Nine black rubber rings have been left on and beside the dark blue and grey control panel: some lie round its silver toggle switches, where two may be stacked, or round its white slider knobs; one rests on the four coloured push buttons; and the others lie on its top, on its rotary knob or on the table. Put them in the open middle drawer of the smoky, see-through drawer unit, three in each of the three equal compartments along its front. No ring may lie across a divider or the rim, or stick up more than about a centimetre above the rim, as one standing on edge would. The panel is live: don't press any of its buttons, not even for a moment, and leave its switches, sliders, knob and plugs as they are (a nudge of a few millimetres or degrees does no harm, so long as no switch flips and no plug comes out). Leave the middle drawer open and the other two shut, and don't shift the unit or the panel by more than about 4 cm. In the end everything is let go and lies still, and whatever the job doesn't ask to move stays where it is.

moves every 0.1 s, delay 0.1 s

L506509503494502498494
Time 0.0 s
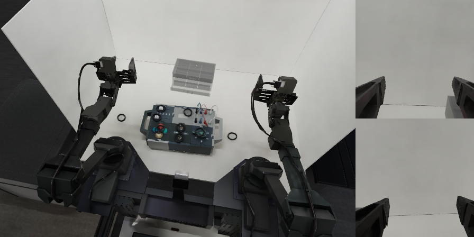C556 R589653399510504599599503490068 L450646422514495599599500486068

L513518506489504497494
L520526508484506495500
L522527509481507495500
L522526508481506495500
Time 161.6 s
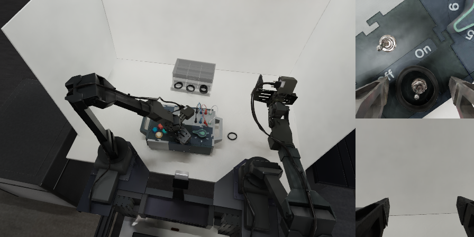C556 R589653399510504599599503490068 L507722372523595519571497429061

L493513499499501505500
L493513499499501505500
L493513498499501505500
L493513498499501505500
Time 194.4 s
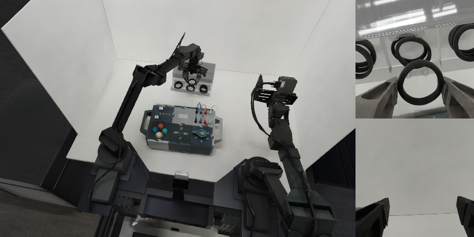C556 R589653399510504599599503490068 L523720455499600498592500460042

L496489505
L496489505
L497488506
L497489506
L497488506
L497489506
L497489505
L497489506
L497489506
L497489506
L497489506
L497489506
L497489506
L497489506
L497490505
L498493504
L500496502
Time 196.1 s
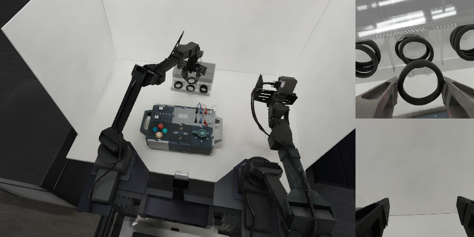C556 R589653399510504599599503490068 L522718457500600499592500460042

L500498501
hold
L501498500
hold
L500509502
L500517503
L499523503
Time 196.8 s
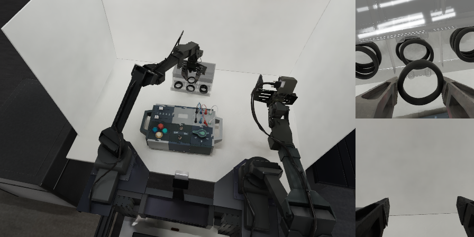C556 R589653399510504599599503490068 L522718457501600501592499460042

L498521501
L497524499498499502490
L497523499
L498524499
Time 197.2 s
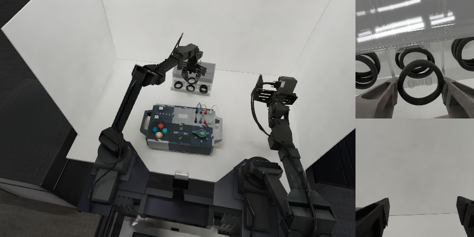C556 R589653399510504599599503490068 L523721459502600502592499461042

L498522499
L497521499
L497520499
L497520499
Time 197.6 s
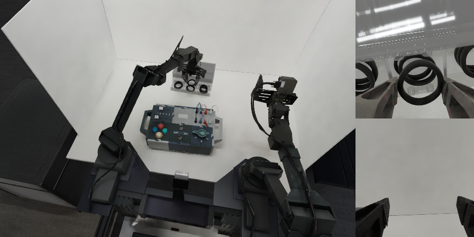C556 R589653399510504599599503490068 L523725459502600502592499461042

L497520498
L497517497
L497515497
L496514498
